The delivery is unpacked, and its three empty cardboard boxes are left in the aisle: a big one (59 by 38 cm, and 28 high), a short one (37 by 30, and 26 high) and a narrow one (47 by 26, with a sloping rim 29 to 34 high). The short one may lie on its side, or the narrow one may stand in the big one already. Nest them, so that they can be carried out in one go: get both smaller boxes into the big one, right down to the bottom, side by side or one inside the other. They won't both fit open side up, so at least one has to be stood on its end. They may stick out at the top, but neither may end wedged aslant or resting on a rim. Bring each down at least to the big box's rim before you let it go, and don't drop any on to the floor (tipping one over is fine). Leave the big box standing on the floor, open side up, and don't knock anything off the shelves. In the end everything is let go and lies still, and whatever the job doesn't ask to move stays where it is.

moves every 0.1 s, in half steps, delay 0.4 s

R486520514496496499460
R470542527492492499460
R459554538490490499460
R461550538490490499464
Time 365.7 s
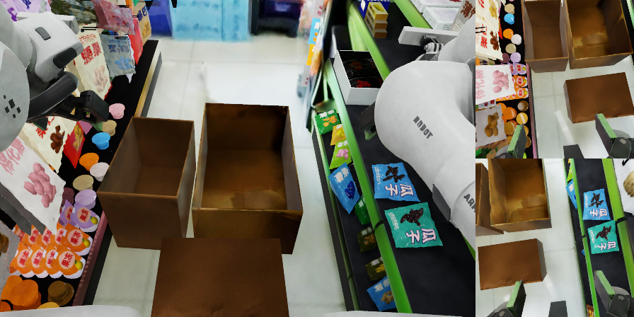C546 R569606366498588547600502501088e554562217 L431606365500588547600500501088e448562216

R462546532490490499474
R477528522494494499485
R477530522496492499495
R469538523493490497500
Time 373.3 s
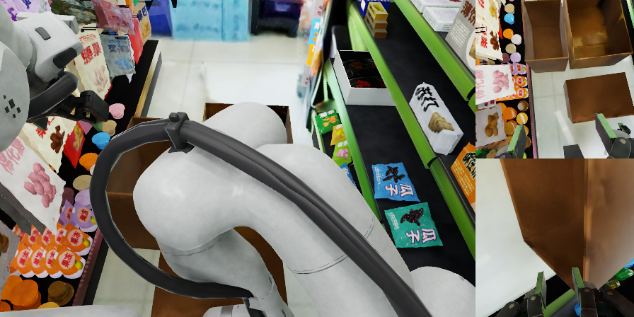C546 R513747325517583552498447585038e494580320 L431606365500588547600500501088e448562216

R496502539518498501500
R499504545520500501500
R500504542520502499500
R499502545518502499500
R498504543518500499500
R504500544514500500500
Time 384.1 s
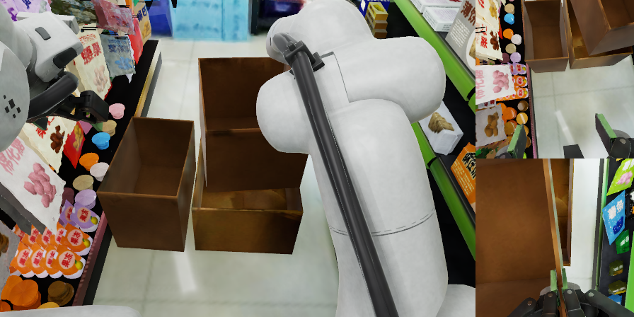C546 R550670463492598518599506512006e533568339 L431606365500588547600500501088e448562216

R500526516504506497494
R498512516506504499494
R498504512e509502505
R501504510504504499494
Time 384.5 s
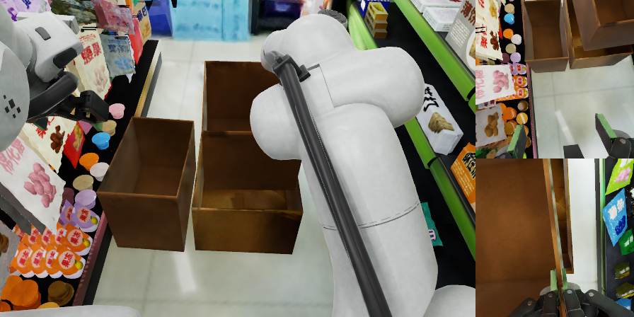C546 R549679467494598519600505504006e531574343 L431606365500588547600500501088e448562216

R503508510
R502506512502504498494
R500508512
R503502510
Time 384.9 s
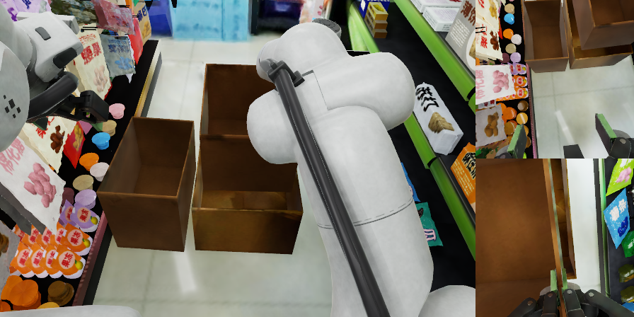C546 R548682468495598521600505502006e530577344 L431606365500588547600500501088e448562216

R505494507
R505490507
R503490508
R505492507
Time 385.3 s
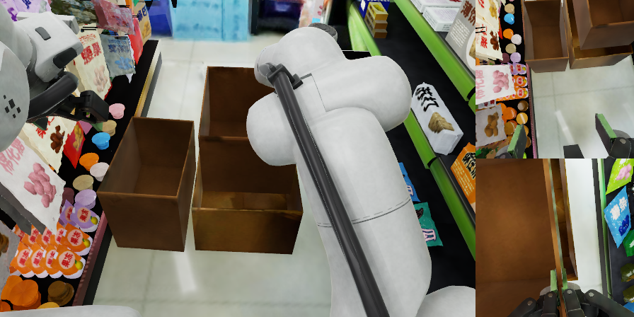C546 R548685469496598521600504500006e530578345 L431606365500588547600500501088e448562216

R503494504
hold
hold
hold
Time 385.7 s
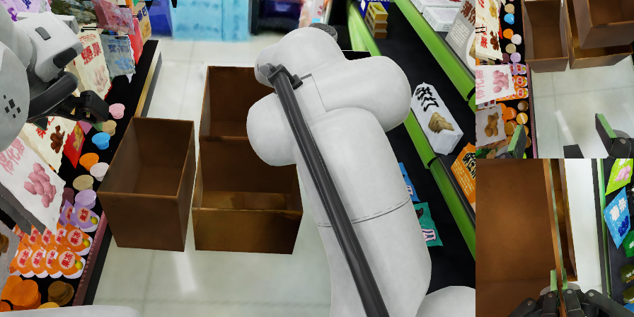C546 R548684469496598521600504500006e530579345 L431606365500588547600500501088e448562216

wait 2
R500530498
R500560498
R502560500
R501556504498500500494
R496552503
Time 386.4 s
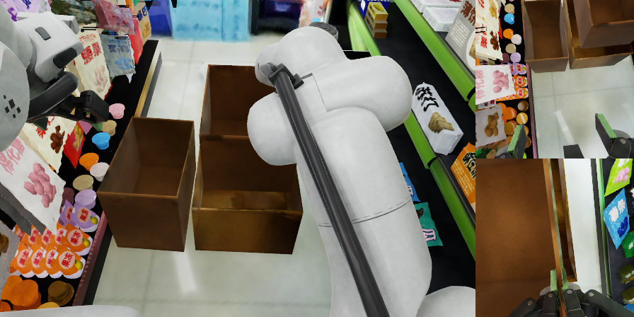C546 R549684470496598521600504500006e531579346 L431606365500588547600500501088e448562216

R498554502
R500562502
R494560501
R494564501500498500494
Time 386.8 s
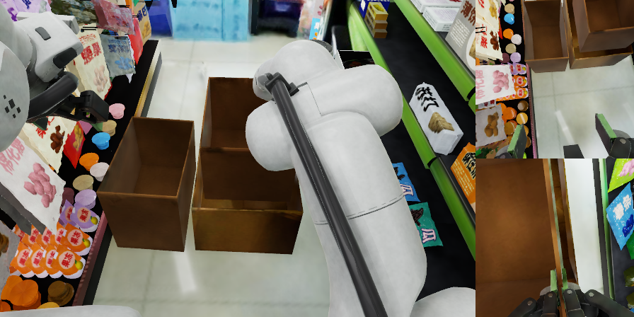C546 R548696469497598520600503500006e530584348 L431606365500588547600500501088e448562216

R498570500
R496568501
R496566501
R496568501
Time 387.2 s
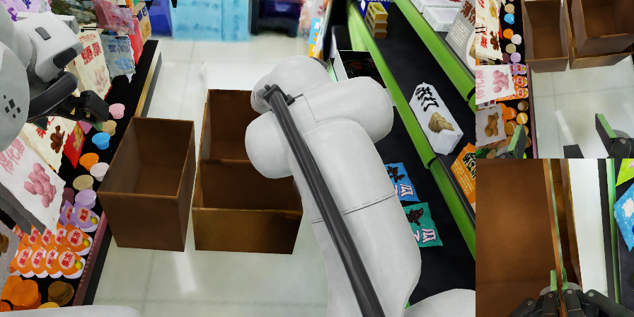C546 R548710468497598520600503500006e530591351 L431606365500588547600500501088e448562216

R496570501e516548514
R496570501e518550513
R498568502
R498570500
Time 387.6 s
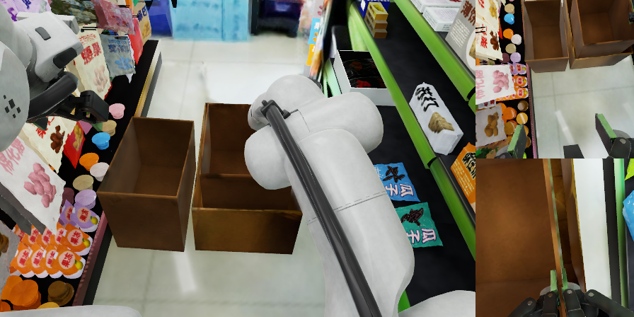C546 R547726466497598519600503500006e531602354 L431606365500588547600500501088e448562216

R494570499
R494570499
R496564503
R498556502
